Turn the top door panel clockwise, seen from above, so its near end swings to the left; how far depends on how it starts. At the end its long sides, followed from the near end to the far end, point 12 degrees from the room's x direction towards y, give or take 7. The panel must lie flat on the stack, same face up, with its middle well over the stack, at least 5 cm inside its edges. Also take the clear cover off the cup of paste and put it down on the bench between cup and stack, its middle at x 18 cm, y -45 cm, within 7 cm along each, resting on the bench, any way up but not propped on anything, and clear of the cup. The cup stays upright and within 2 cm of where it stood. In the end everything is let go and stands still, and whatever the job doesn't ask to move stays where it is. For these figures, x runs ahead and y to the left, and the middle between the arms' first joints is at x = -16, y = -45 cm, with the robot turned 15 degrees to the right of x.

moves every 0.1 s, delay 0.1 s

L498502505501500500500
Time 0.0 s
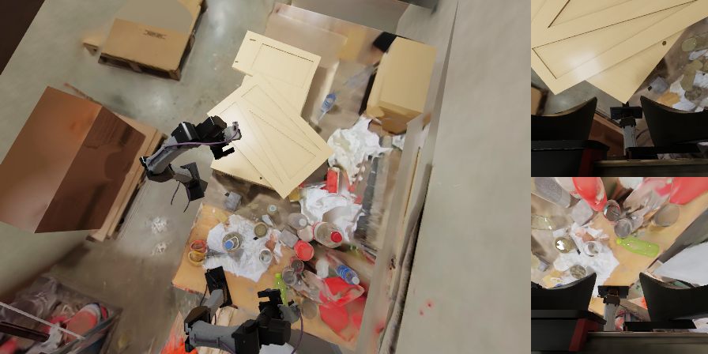C581 R506735157544588515530501405087 L452732324547587515528502404087

L495505510502501500500
L489510521504502499500
L485511530507504498500
L485506524507506497500
L485506524507508497500
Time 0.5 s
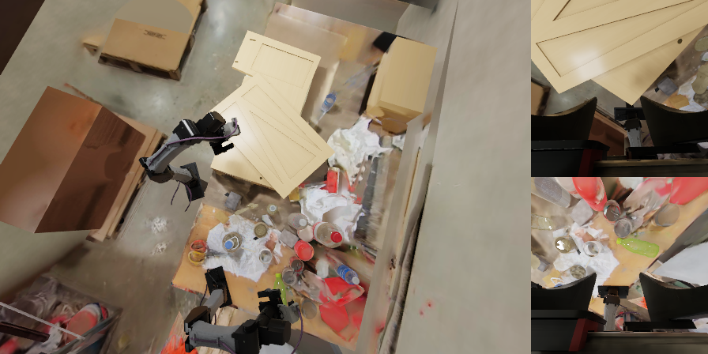C581 R506735157544588515530501405087 L449738332544588519530505405087

L485507526508509497500
L483511531508509497500
L488506521507509498500
L488506521507509497500
L488506524508509496500
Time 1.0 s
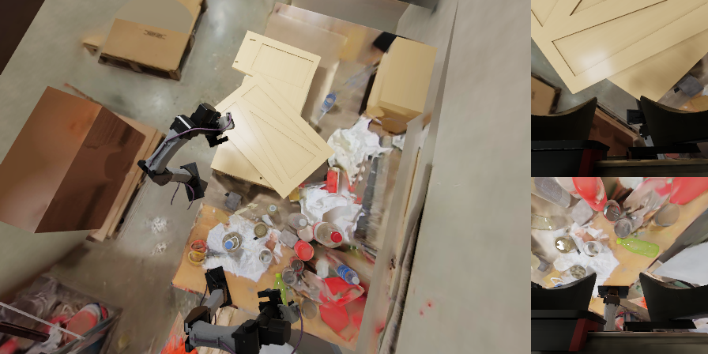C581 R506735157544588515530501405087 L442744346546586523526512404087

L484510530509509497500
L490506520507509498500
L490506521507509497500
L490507526508509497500
L486511531509509497500
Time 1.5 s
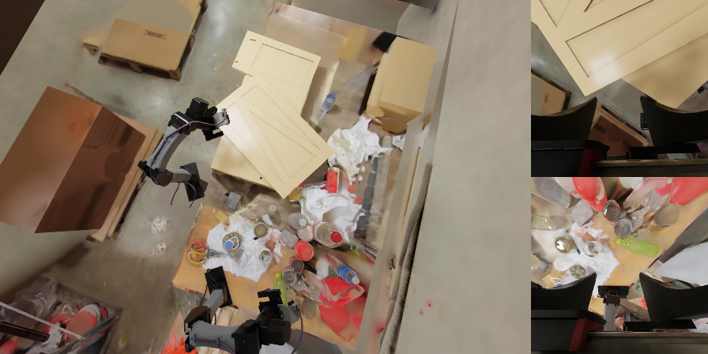C581 R506735157544588515530501405087 L435750358548583528523520405087

L491508522507509498500
L492510522506509498500
L492512527507509498500
L488517533507508498500
L493513522504508499500
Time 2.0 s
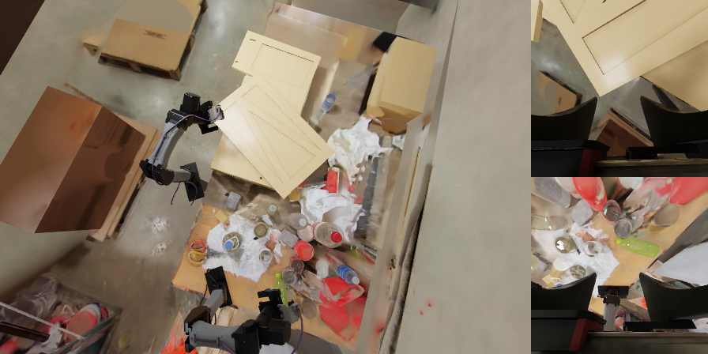C581 R506735157544588515530501405087 L430754369550580534519528406087

L496515518504508498500
L498515518505508497500
L497516516504506498500
L500518509501505498500
L504517505501505498500
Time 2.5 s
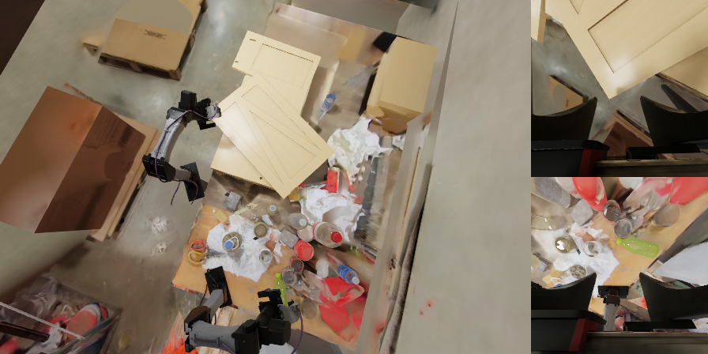C581 R506735157544588515530501405087 L426761377552578536514533407087

L504515503500504498500
L504513502500503498500
L503510502500503498500
L503509502500502498500
L504509502
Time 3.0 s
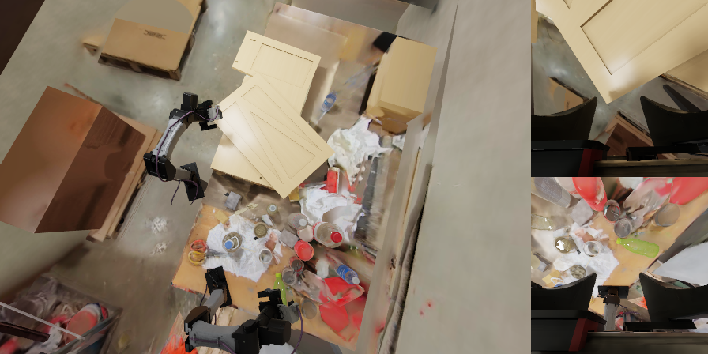C581 R506735157544588515530501405087 L426767378552578535513533407087

L504509502
L504510501
L504506501
L503503500
L504501501
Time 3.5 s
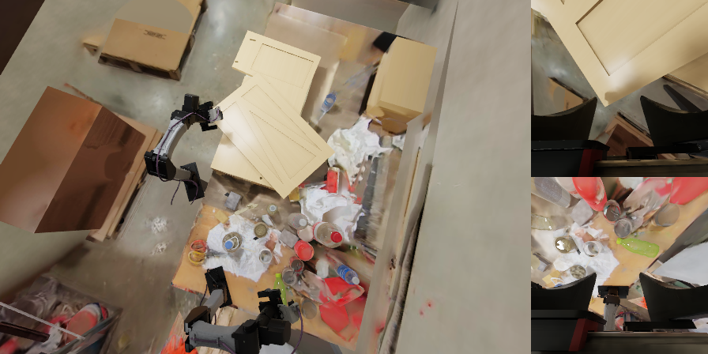C581 R506735157544588515530501405087 L427770378552578535513534407087

L504501501
L504501501
L503501500
L503501500
L502500500
hold
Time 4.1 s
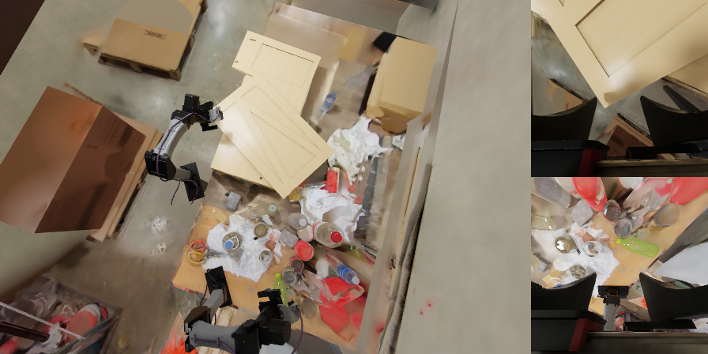C581 R506735157544588515530501405087 L427770378554577534512533406087

hold
hold
hold
L503499503
L507498506501500499500
L511497513
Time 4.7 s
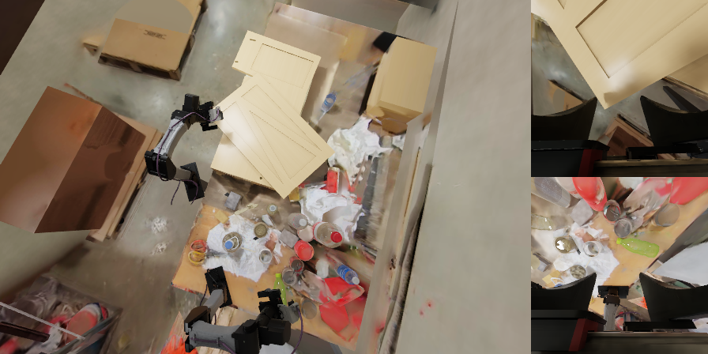C581 R506735157544588515530501405087 L428771379554577534512533406087

L512494518501498498500
L512491525502496499500
L512487530502495499500
L514485537503494499500
L517484545505494499500
